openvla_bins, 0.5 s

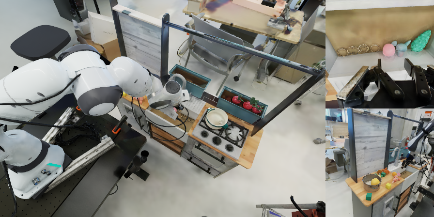R 75 -11 1072, 9 27 96, -82 -52 22, 54. Camera 926, 0 -53 -85

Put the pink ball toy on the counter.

128 128 128 128 128 128 157
